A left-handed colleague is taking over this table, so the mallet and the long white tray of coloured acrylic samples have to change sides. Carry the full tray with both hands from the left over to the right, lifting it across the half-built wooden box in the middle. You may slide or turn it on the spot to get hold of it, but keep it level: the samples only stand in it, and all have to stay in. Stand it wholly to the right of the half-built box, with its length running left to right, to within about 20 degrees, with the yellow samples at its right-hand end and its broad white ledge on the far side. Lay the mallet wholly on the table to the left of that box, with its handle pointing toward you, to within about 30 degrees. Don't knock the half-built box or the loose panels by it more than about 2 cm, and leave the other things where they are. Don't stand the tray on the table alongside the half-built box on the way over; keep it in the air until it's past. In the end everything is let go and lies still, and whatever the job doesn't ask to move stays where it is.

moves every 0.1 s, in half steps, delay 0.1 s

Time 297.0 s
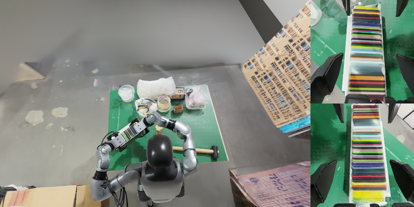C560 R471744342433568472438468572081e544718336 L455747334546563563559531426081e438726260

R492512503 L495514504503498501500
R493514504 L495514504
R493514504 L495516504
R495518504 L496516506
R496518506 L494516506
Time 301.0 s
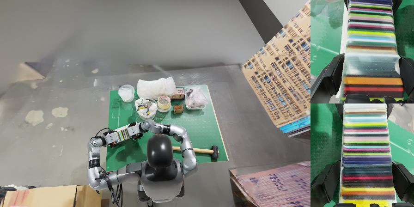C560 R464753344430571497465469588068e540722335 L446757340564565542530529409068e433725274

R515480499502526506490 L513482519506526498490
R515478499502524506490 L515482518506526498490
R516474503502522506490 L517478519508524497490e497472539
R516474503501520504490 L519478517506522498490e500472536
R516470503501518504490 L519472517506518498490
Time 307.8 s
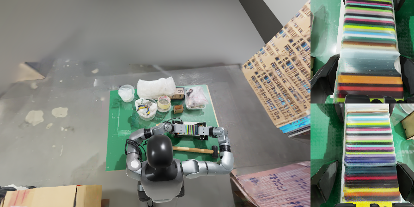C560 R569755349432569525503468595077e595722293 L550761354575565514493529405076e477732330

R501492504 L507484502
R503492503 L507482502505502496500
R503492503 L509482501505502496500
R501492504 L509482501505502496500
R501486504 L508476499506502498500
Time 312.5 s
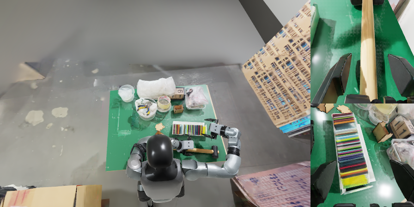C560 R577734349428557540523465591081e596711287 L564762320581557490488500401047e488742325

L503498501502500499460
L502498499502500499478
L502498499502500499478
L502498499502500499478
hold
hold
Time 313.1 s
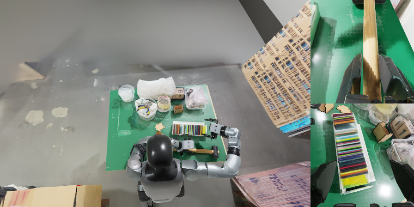C560 R577734349428557540523465591081e596711287 L564762320581558491489501401022e488742324

hold
hold
L500488500
L498476501
L489446499500506494490
L480422496501510489490
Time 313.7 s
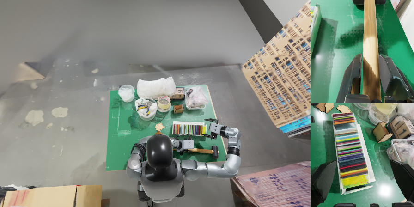C560 R577734349428557540523465591081e596711287 L563761321581559492488502401022e488741325

L456404496504514480490
L435400495504516473490
L411410505505510471490
L403418506507506470490e386482501
L394436511504496475490e378488485
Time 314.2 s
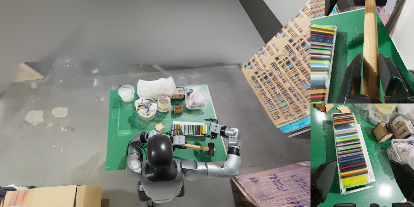C560 R577734349428557540523465591081e596711287 L547743323588547488483508402022e474737327

L392444518503486478490
L396452519502478480490
L394460530504468486490
L396466536501462491490
L397470540500458494490
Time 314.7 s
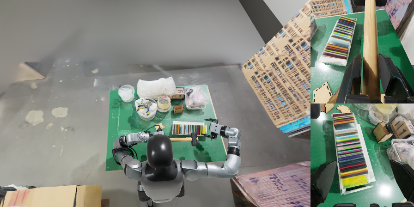C560 R577734349428557540523465591081e596711287 L525737329592539506502511401022e451736318

L400476541498454494490
L400480543498452494490e440486411
L400480543500450494490e450486411
L400476543502448493490
L402470540503448490490
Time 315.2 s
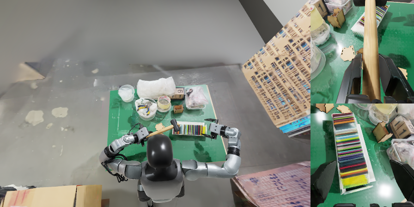C560 R577734349428557540523465591081e596711287 L499736338582541541542506409022e437734298

L395474540502444493490
L392478535502442493490
L389478528502444493490e490492436
L389480515503446490490e495496430
L388476511507446489490
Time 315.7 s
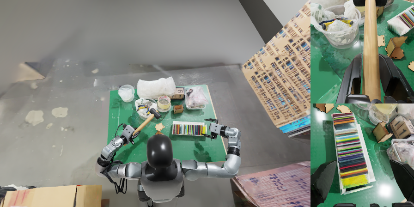C560 R577734349428557540523465591081e596711287 L476737343560542569575500434022e435736285

L389478511510444492490
L386498506503442497490
L398526512492444503490e502488451
L410538521487446506490e496476459
L426548532484452508490
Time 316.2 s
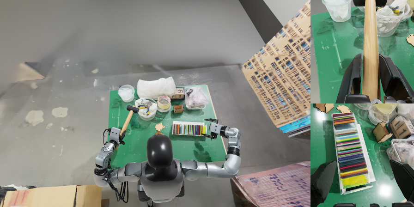C560 R577734349428557540523465591081e596711287 L453741345526545586596499472022e436737275

L441550537485458505490
L454564531482466502490
L465568527484474501490
L476562521487480500490
L476556517492484503490
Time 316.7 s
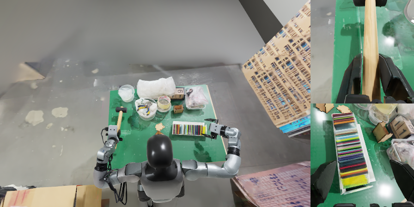C560 R577734349428557540523465591081e596711287 L444753350505555584600499494022e435736274

L484546510496490501490
L488534508499494503490
L492520507
L492516503
L494512500
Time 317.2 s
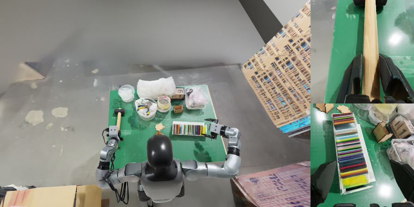C560 R577734349428557540523465591081e596711287 L442762352500556583600499500022e437739275

L493508498
L493506498
L493504498
L493504498
L494504496
L495504498
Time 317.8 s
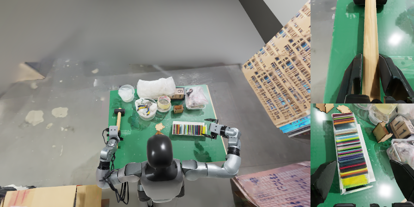C560 R577734349428557540523465591081e596711287 L442762352500556583600499500022e437739275

L497504497
L497504497
L499504496
L499504498498500501522
L497502499498500501522
L500500500500500500517
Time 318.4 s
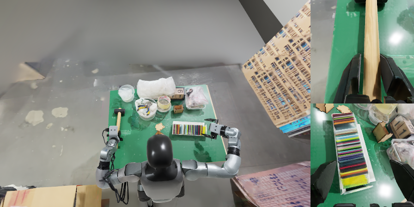C560 R577734349428557540523465591081e596711287 L441764351499558581600500501040e437739274

L503494503
L503494503
L503494503
L501496502
L501488502502500499514
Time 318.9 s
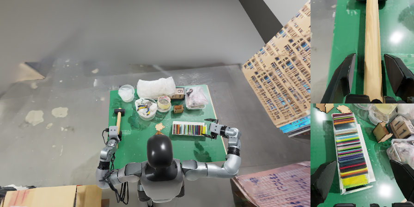C560 R577734349428557540523465591081e596711287 L442763351499558582600500501042e437739274

L501478502502500499514
L501452497506500500521
L502432495508500499515
L503420490517500500519
L504420486523502500513
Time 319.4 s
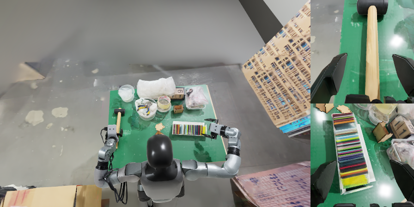C560 R577734349428557540523465591081e596711287 L441754352498553585600501502071e436737275

L504440488523502499507
L503458490517502500500
L504480494508502499500
L503494497
hold
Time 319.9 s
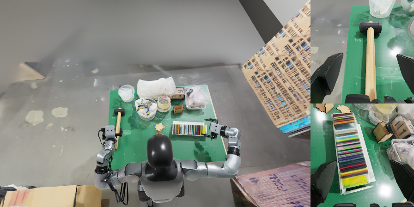C560 R577734349428557540523465591081e596711287 L441744350497541591600502502081e436737273

L502504499
L501504497
L501504497
hold
hold
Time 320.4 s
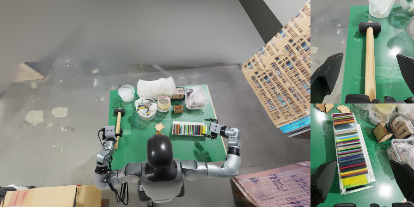C560 R577734349428557540523465591081e596711287 L441744350498542591600502501081e436737272

hold
hold
hold
hold
hold
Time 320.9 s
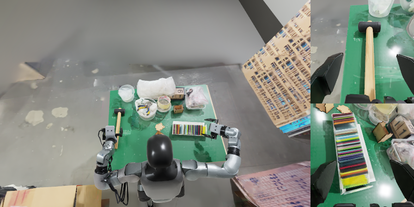C560 R577734349428557540523465591081e596711287 L441744350498542591600501501081e436737272

hold
hold
hold
hold
hold
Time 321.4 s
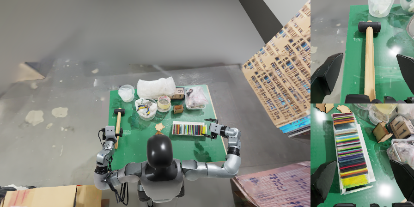C560 R577734349428557540523465591081e596711287 L441744350498542591600501501081e436737272

hold
hold
hold
hold
hold
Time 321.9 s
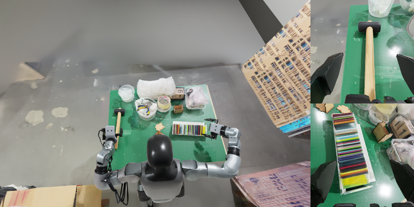C560 R577734349428557540523465591081e596711287 L441744350498542591600501501081e436737272

done
